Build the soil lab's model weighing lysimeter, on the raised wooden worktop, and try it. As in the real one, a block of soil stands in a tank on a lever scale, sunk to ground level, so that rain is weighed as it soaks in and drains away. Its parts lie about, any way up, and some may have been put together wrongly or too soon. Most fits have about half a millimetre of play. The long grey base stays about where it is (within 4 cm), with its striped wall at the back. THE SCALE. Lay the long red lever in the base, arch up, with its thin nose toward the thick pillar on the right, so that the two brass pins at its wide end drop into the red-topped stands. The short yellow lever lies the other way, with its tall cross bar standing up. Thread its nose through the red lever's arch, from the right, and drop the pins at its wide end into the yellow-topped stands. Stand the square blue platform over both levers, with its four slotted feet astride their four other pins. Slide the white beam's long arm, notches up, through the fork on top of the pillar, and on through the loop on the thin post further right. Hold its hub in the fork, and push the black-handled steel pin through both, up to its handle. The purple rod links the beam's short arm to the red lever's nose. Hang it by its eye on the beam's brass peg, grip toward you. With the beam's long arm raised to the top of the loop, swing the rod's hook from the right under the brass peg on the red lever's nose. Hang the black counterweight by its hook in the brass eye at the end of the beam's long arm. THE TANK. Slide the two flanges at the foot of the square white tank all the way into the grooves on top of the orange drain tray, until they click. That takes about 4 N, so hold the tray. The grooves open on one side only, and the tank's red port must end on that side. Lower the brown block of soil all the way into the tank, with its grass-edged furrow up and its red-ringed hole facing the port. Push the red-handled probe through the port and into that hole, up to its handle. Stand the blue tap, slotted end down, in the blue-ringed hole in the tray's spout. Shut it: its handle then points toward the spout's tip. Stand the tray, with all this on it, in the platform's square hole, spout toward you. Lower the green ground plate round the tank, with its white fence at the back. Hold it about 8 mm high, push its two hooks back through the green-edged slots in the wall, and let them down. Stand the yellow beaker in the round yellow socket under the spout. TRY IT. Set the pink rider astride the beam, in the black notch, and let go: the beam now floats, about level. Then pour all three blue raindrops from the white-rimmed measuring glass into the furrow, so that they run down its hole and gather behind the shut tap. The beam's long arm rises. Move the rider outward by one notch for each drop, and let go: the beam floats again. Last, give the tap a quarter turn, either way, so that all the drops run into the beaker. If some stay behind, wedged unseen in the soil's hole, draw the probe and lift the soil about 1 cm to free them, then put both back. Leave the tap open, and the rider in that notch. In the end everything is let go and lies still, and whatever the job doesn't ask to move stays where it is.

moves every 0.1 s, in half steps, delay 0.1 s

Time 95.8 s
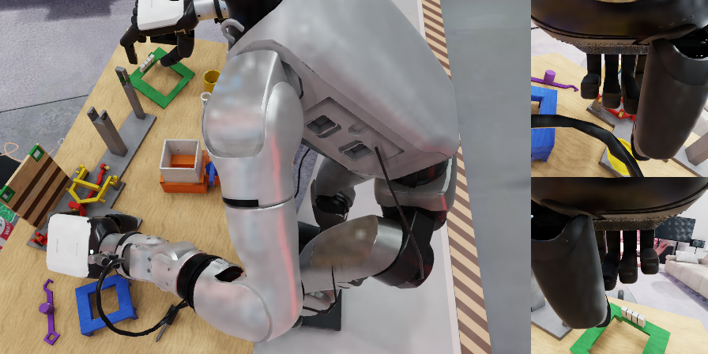C561 R441650406466593489407465490047e505578421 L425662310498559581599514492067e501604271

L518494440504480499493
L530496426504474497500
L516492451502482500500
L516492451504482499494
L522498440504480497494
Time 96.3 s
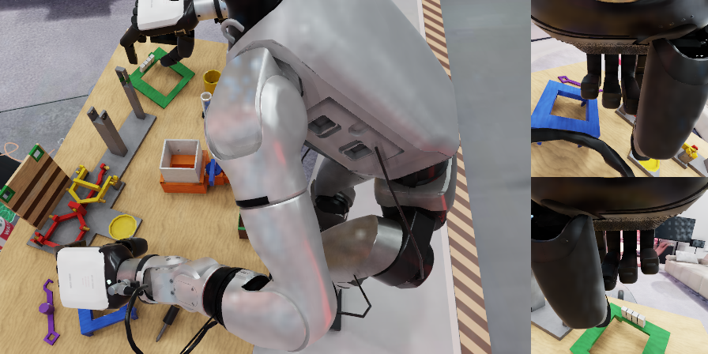C561 R441650406466593489407465490047e505578421 L430662299488558580599513506059e508600269

L530500426504476497500
L521502442502480498500
L516500449500484498500
L518502452500486498500
L520504452500486498500
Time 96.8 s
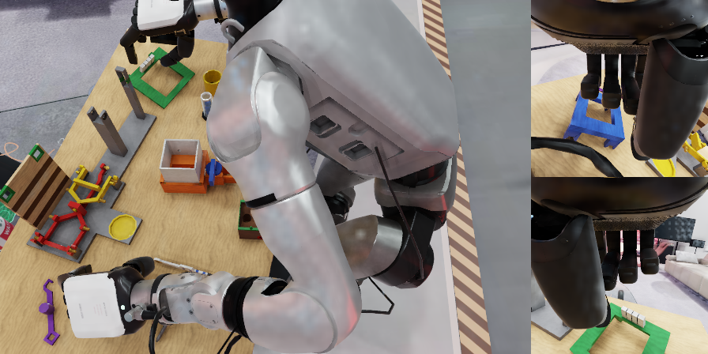C561 R441650406466593489407465490047e505578421 L436662288479558579598510518056e513597268

L517506457502486498500
L514504463502488498500
L515504467500490498500
L515504469499490496500
L513504471499490496500
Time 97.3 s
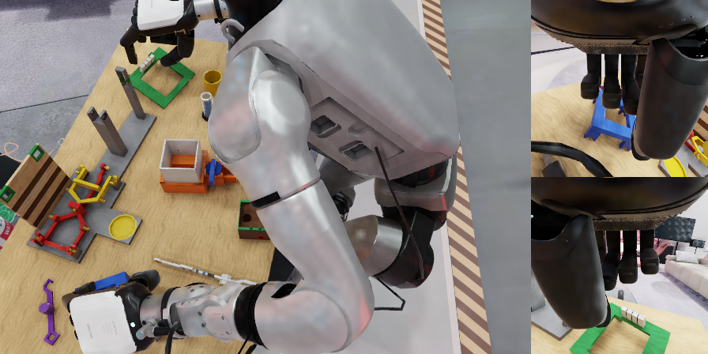C561 R441650406466593489407465490047e505578421 L438663283475557578597509524056e516595268

L513504469500490498500
L515504469500492498500
L514504473498494498500
L511502480
L508502485
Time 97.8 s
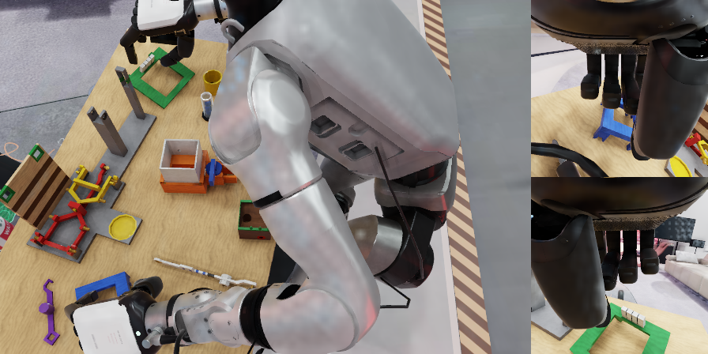C561 R441650406466593489407465490047e505578421 L440663280473557578596509527056e517595269

L508502487
L508502487
L508502487
L504502489
L503502493
L501500496
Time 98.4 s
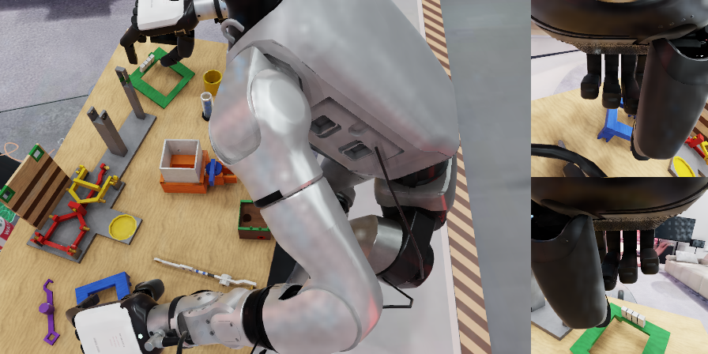C561 R441650406466593489407465490047e505578421 L440663279472557577596509528056e517594268

hold
hold
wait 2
L500514502
L500524502
L503530504
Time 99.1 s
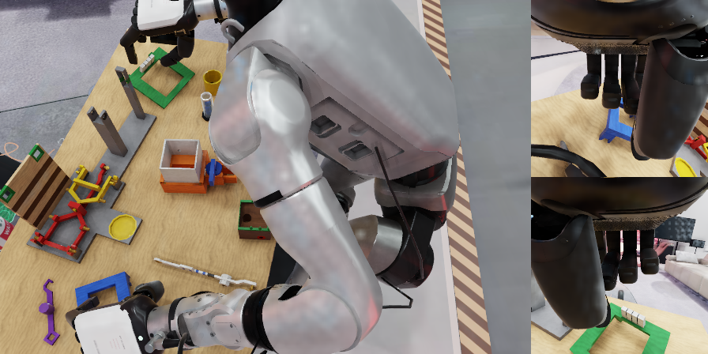C561 R441650406466593489407465490047e505578421 L440665278471557577595509530056e517595269

L507528505
L505524505
L503522504
L503520506
L505520505
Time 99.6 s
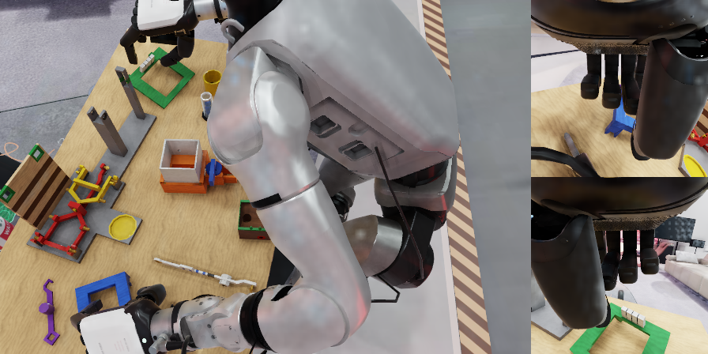C561 R441650406466593489407465490047e505578421 L440669278471557577595509530056e515598270

L505520505
L505514505
L503510506
L503504506500502500460
L503504506502500500460
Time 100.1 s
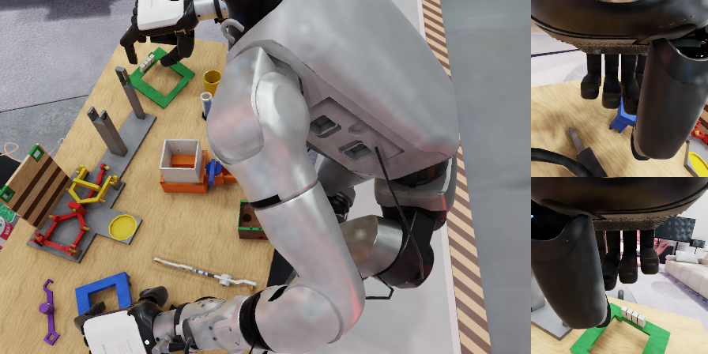C561 R441650406466593489407465490047e505578421 L440671278471557576595509530030e514599271

L503504508502502500474
L503504508500502498489
L503504506500502498489
L501502506500502498489
L503502504
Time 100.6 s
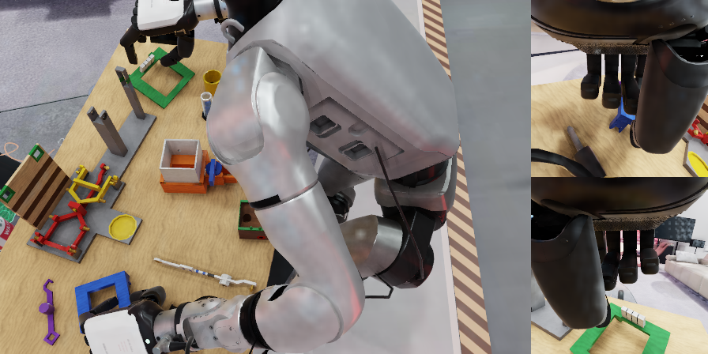C561 R441650406466593489407465490047e505578421 L440671278471557577595509530018e515599270

L503502504
L502502502
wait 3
L501476504
L499450506500504500490
L481418532501518504490
L452398553502528512490
L444410568502534512490
